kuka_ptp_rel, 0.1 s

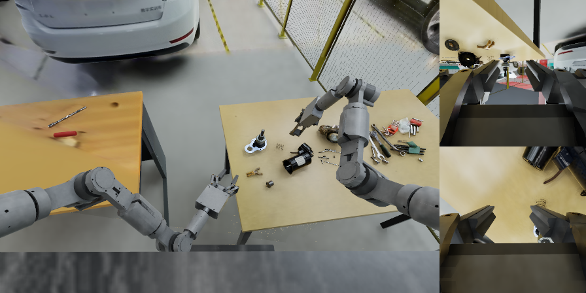R joints 137 -95 -40 -61 -17 81 95, 739 -358 113, 30 12 -95, -87 45 -22, 60. L joints 41 102 47 -59 18 78 38, 507 -48 75, 83 -45 -34, 47 88 0, 45. Torso joints 22. Base. Camera 108 -1 869, 57 0 -82, 0 -100 0

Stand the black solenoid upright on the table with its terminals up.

R: PTP_REL {A1 0.01, A2 -0.26, A3 1.52, A4 -0.53, A5 -1.83, A6 0.85, A7 3.49}
R: GRIP(62.2)
L: GRIP(46.4)
